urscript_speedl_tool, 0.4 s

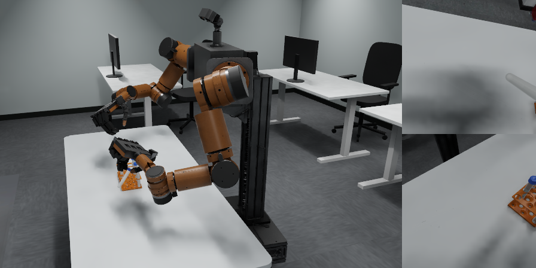R -434 654 1885, 62 74 -26, 75 -46 47, 42, tips -96 -76 147, -98 -118 152, -75 -136 149, -37 -90 43, -19 -109 35. L -333 733 1540, -27 96 8, -88 -28 37, 20, tips -96 80 143, -92 109 145, -58 111 138, -37 91 42, -19 109 35. Base. Head 0 60. Camera 886, 0 34 94, 100 0 0

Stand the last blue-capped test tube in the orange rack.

speedl(in_tool([0.000, 0.000, 0.000, 0.00, 0.00, 0.00]), a=5) # right
rq_move(185) # right
set_thumb([0.000, 0.000, 0.000]) # right
set_index([0.000, 0.000, 0.000]) # right
set_middle([0.000, 0.000, 0.000]) # right
set_ring([0.000, 0.000, 0.000]) # right
set_little([0.000, 0.000, 0.000]) # right
speedl(in_tool([-0.117, 0.164, 0.033, 0.48, -1.22, -1.04]), a=5) # left
rq_move(225) # left
set_thumb([0.000, 0.000, 0.000]) # left
set_index([0.000, 0.000, 0.000]) # left
set_middle([0.000, 0.000, 0.000]) # left
set_ring([0.000, 0.000, 0.000]) # left
set_little([0.000, 0.000, 0.000]) # left
set_base([0.000, 0.000, 0.000])
set_head([0.00, 0.00])
